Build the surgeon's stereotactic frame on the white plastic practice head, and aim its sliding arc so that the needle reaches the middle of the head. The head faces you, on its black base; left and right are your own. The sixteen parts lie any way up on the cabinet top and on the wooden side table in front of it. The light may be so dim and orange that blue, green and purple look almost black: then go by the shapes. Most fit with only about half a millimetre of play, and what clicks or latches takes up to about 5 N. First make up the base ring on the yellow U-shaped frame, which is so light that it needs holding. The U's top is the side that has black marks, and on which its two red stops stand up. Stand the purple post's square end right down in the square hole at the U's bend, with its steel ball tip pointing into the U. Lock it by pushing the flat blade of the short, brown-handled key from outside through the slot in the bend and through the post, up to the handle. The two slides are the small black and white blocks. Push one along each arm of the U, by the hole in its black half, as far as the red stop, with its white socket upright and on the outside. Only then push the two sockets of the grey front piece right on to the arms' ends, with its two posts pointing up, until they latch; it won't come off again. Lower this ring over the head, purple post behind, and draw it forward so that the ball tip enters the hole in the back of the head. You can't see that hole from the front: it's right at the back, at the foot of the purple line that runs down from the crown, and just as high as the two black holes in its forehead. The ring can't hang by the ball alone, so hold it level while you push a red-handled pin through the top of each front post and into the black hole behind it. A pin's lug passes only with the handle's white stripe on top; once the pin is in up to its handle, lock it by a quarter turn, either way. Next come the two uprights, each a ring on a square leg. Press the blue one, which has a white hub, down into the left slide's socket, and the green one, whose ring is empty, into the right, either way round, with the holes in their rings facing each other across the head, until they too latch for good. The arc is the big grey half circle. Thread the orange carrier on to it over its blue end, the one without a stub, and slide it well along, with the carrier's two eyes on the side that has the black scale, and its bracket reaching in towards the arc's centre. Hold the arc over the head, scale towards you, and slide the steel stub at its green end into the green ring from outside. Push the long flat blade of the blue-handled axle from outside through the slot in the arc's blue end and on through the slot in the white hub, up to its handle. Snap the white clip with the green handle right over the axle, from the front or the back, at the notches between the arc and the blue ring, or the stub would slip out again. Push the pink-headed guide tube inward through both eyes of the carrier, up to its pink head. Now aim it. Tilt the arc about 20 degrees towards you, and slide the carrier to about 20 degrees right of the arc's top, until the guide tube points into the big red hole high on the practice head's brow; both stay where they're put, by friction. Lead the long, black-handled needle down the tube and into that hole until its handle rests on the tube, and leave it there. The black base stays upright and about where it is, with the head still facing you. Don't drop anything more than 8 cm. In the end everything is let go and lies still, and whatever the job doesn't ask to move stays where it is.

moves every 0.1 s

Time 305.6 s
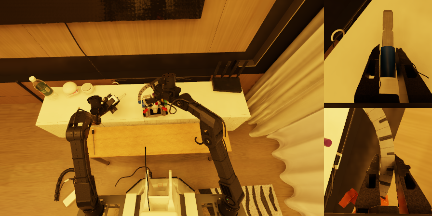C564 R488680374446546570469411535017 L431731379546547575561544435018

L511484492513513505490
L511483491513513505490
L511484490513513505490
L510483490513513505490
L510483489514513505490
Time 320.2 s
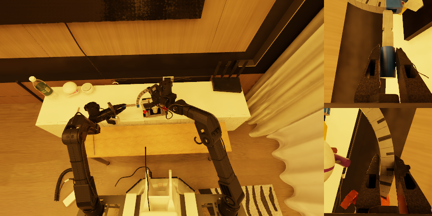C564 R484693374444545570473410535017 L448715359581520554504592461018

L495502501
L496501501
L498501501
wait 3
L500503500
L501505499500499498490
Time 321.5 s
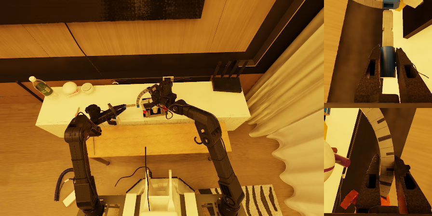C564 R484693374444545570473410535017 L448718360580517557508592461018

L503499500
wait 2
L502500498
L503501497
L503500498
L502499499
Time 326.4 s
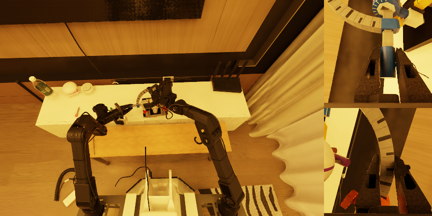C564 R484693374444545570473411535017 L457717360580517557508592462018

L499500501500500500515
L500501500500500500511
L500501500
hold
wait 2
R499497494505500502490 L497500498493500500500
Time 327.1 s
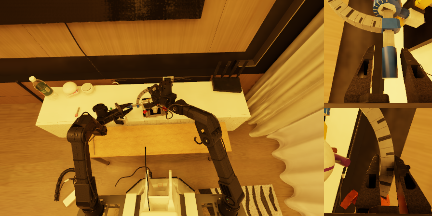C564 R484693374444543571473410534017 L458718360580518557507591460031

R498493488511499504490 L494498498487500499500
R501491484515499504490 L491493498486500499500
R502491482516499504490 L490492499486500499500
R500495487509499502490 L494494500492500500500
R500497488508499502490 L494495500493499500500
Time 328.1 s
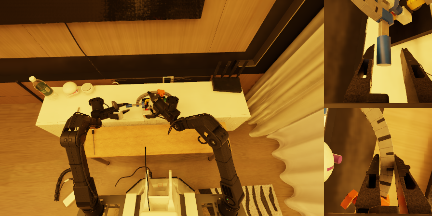C564 R485690365442513580480402501017 L453717358581533548509574434031

R499500490507499501490 L499497500
R498502490507499501490 L499497500
R497502491506499500490 L500497500
R497503494 L500498500
R497502496
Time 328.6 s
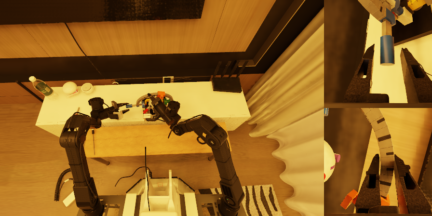C564 R486690363442506581480402493017 L453716358581533548509575434031

R497501497
R497501497
R497501497
R498501498
hold
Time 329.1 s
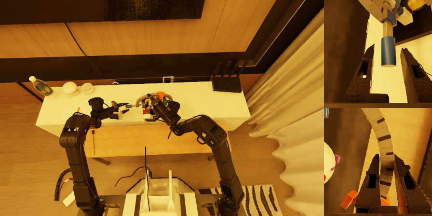C564 R485690362441505581480402492017 L453716358581533548509575434031

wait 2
L502502501501500499500
L504504502502500498500
L504506501501500498500
L505508501
L505506502
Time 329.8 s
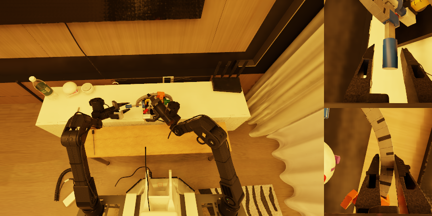C564 R485690362441505581480402492017 L454716359582530549510576436031

L504504501499501499470
L502503501500501499470
L501502501500500500484
L500501501500500500484
L501501501500500500484
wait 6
R499499501499500500490 L498500501497500501490
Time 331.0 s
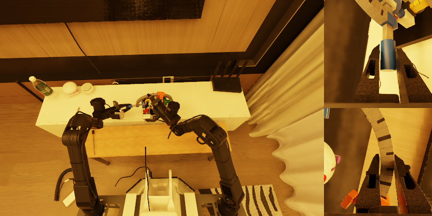C564 R485690362441506581480402492017 L455717360582531548510575435018

R498497503497501500490 L496499501495500503490
R499496503 L497498501497500502490
R500495502 L498497501
R500496500 L499498500
R500496500 L499498500
R500496500 L498498500
R500496500 L498498500
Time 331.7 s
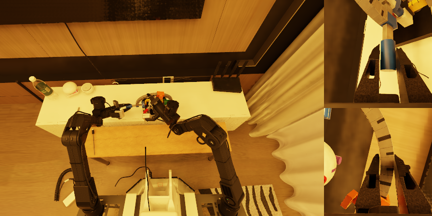C564 R485690363442508581479402495017 L455717360582534546509572432018

R500496500 L499498500
R501497501
R501497500
R500498500
R500498500
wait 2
L501501500500500500507
L503501501
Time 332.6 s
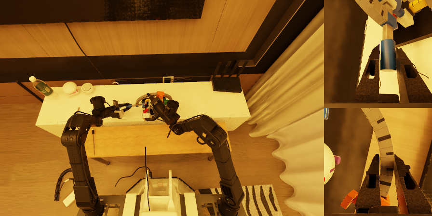C564 R485690363442508581480402495017 L455717360582534547509573432018

L505501501
L506500500
L507500500
L508499500
L507499499
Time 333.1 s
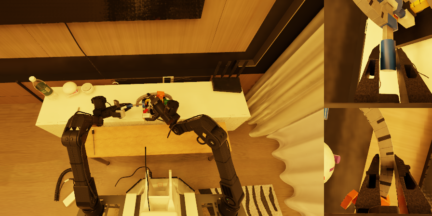C564 R485690363442508581479402495017 L456717360581534547509573432018

L505499499
L502500500
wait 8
R499500499 L506500500499500500500
R498499498500499500490 L510499501498500501500
R497500498 L508499500
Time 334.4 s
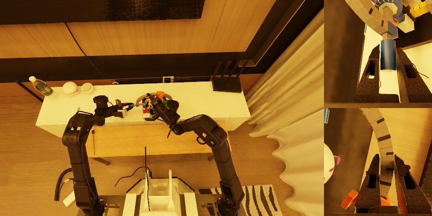C564 R485690363442508581480402495017 L458717361581535547508572432018

R497499498500498501490 L507499500
R496499497 L506499500
R496499498 L506499500
R497499498 L506499500
R497499498 L506499500
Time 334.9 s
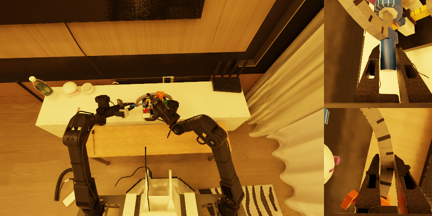C564 R485690363442508581480402495017 L461717361581536547508572431018

R496499497 L505499499
R496499497 L505499499
R499500499500499500490 L502499499
R501500501500500500490 L501500500499500499500
hold
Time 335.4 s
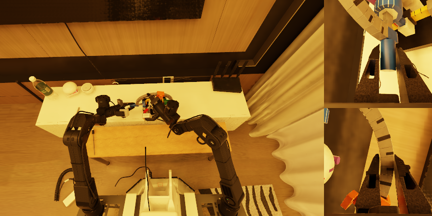C564 R485690363442508581480402495017 L461717361581536547508572431018

hold
hold
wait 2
R501500501500500500514 L500500500500500500514
R501500500500500500513 L500500500500500500513
R503501502501502499510 L499500499500500500508
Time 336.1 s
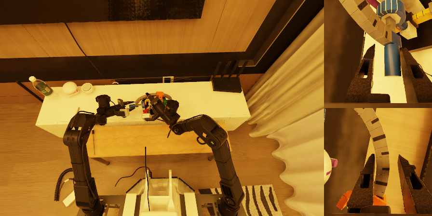C564 R484688362440507580481402494028 L461716361581535547509572431030

R504503503 L498501499
R503504502 L498502499
R503505502
R503505499 L497500498
R505504497 L496499497
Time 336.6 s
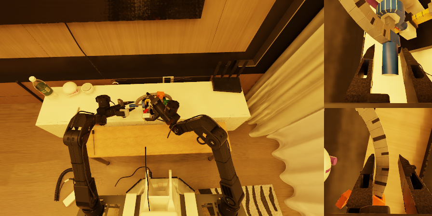C564 R484688362441506581481402494028 L461717361581535547509572431030

R506503494 L492497496
R507501493 L490495495
R508500492 L489494495
R508499492 L490495494
R508499491 L490496494
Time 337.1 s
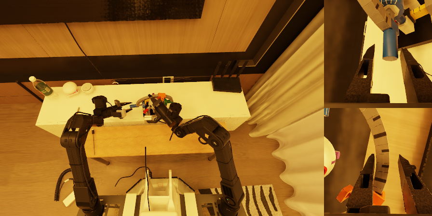C564 R487688359441506581481402493028 L457715359581535547509571430030

R507499491 L490495494
R508500489499499499500 L487494494499498501500
R508502487499498498500 L486493492497498501500
R507509486499495497531 L488493493495497500500
R505518485499491495531 L491494494495496499500
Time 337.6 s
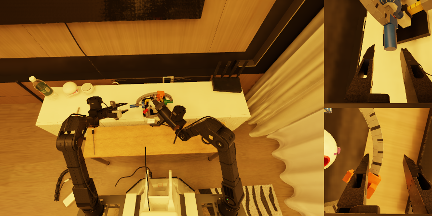C564 R490687354439505579482402492041 L452713356580537547510569429030

R505526486498490493518 L494496495494495499500
R507529490497490492500 L494497495493495500500
R507532489497488492500 L495496495491493500500
R508537487496486492500 L495495495488491499500
R510541485494484492500 L496495495487490499500
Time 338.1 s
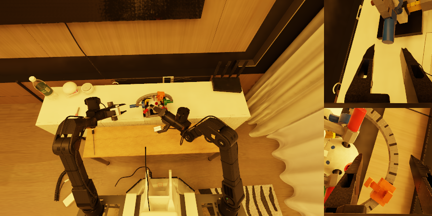C564 R491697346421511560476404486059 L449711354574544550522555419030

R511542485494484493500 L496496495486489499500
R512537488494488494500 L498496495487488498500
R511534489493490494500 L498496495487488498500
R507525493495495496500 L498496495487489498500
R505517498496499497500 L497498495487488499500
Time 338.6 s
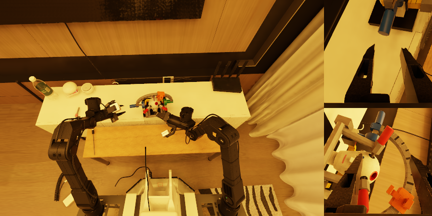C564 R494707342412517544474405485059 L447712352564556553542532415030

R502513498497500498500 L497498496488487499500
R502511498497500498500 L498497496488488499500
R502511498497500498500 L498497496488487499500
R502511498497500498500 L497497497488487499500
R502509499498500498500 L497497497489487499500
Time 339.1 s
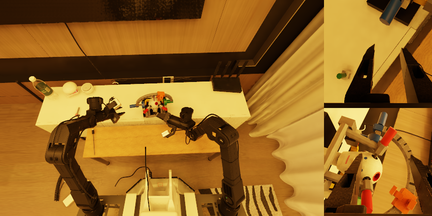C564 R494708341412518544473405486059 L445712350552567552563511423030

R501507499 L496498498489486499500
R501503500 L496498497490486500500
L496498497490486500500
L496498497491485500500
L495498498491485500500
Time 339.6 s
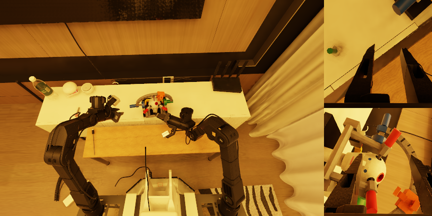C564 R494709341412520544472405487059 L442713348538577551582497443030

L495498498491485500500
L494498499492485501500
L494499499492485501500
L494499499492484501500
L494500500493484501500
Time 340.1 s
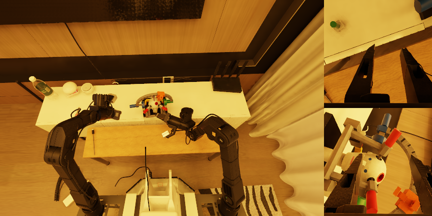C564 R494710341412520544472405487059 L439713347524585548594492467030

L495502501493484501500
L494503501493483502500
L494502502494483503500
L495501503495484503500
L495502504496484503500
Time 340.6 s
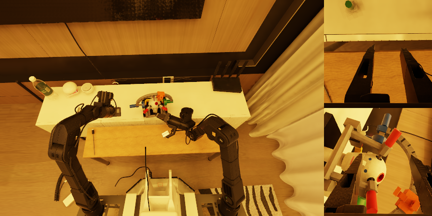C564 R494710341412520544472405487059 L435714348504590543600494503030

L494503505497483503500
L494503505497483503500
L495503506497483504500
L495503507498483504500
L496504508500483504500
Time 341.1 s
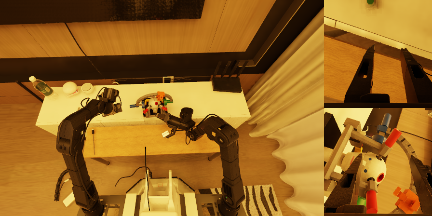C564 R494710341412520544472405487059 L431715351485592537593501536030

L495504508500483505500
L496504508501483505500
L497505509502483506500
L497506510503484506500
L498507510503485506500
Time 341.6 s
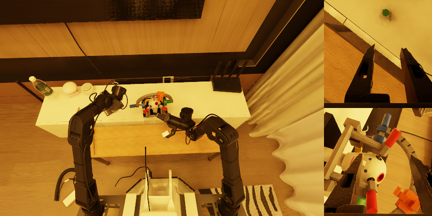C564 R494710341412520544472405487059 L428717354466588533579507561030

L497508510504484506500
L498509511506484506500
L498511511507485507500
L499513510507486507500
L498516510507487507500
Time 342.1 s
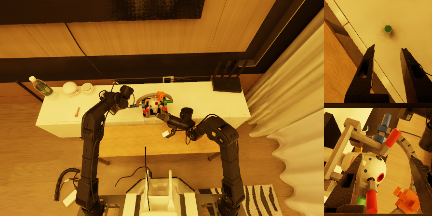C564 R494710341412520544472405487059 L426722360445578530554506584030

L497516510507489506500
L498513507505492504500
L497509505503496503500
L495507504502498502500
L495506504502498501500
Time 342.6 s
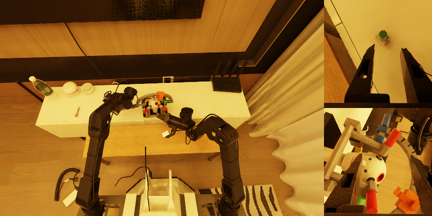C564 R494710341412520544472405487059 L426727363439573530545501589030

L494507502501497502500
L495507502501497502500
L495508502501498502500
L495505502
L497502501
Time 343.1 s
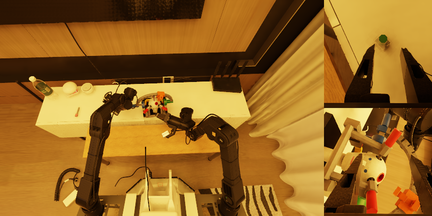C564 R494710341412520544472405487059 L423730364436571529542500591030

L498501500
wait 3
L495495496499503497500
L492489491497506494500
L487481485497509491500
L487479483497511489500
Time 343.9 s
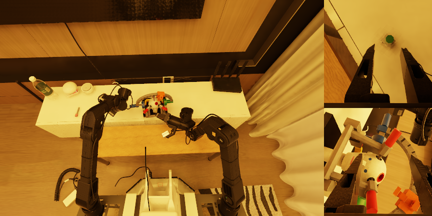C564 R494710341412520544472405487059 L421727361447579532552500586030

L488486480498513489500
L490493481499514490500
L492498482500515491500
L493500484501515492500
L495501487503515493500
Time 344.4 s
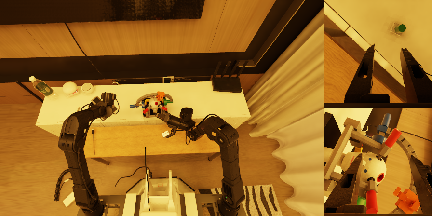C564 R494710341412520544472405487059 L418726353472586543573490568030

L496502490504516494500
L497503492505516496500
L497502494506516497500
L498502495507516498500
L497502497508516498500
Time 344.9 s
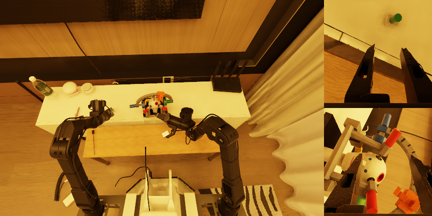C564 R494710341412520544472405487059 L418728351494582557589479541030

L498502498509516499500
L497501499509515501500
L497500499509515502500
L497500501510515502500
L497500501510514503500
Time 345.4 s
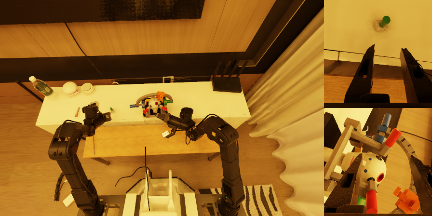C564 R494710341412520544472405487059 L418728352510572568596476512030

L496502501510514503500
L496504501509514504500
L495504502509514505500
L496504502510514505500
L495504503511513506500
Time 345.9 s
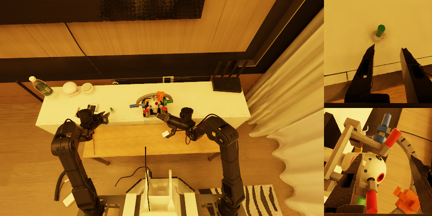C564 R494710341412520544472405487059 L417728354525559577597486479030

L495507503510512506500
L495508504510512506500
L496506503506507504500
L498506503503503502500
L501504504503503502500
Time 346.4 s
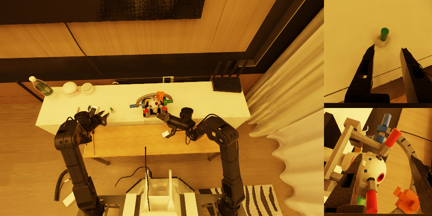C564 R494710341412520544472405487059 L415730355532551580594496465030

L501505505503504502500
L501505506503504502500
L500503506502503501500
L500500504
L500499502
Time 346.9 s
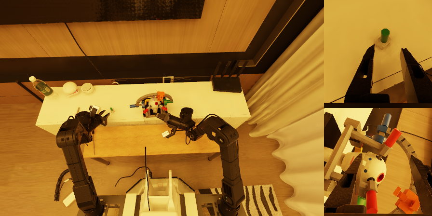C564 R494710341412520544472405487059 L415732357535550579592499461030

hold
hold
L503505507501499501500
L505510513
L506509510
L506506509
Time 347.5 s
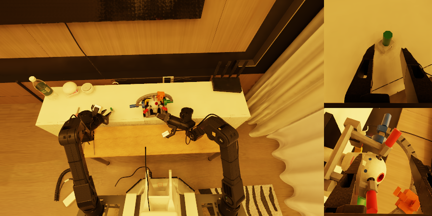C564 R494710341412520544472405487059 L416735360533550580592500462030

L505504510
L505505510
L504506508
L504505507
L504504507
